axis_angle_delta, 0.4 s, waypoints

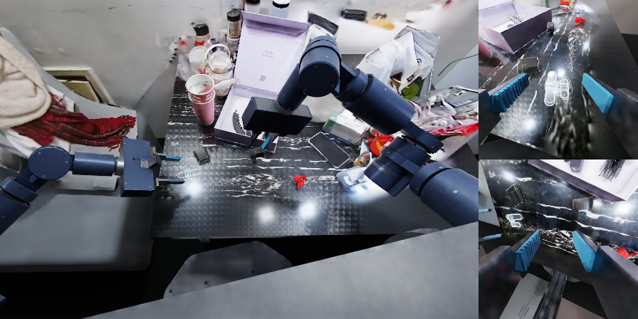R 493 -154 133, -2 34 -94, -7 -94 -34, 43. L 493 94 66, 4 -82 -57, -100 -4 0, 74. Base. Head -12 62. Camera 152 -16 705, 47 -12 -88, -21 -98 2

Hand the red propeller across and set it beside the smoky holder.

right position: -0.1 0.1 0.0; rotation: 0.01 -0.36 0.93 5.7; gripper: 4.2
left position: 0.0 0.0 0.4; rotation: 0.33 -0.15 -0.93 0.5; gripper: 7.4
base: 0.0 0.0 0.0
head: 0.1 -0.3
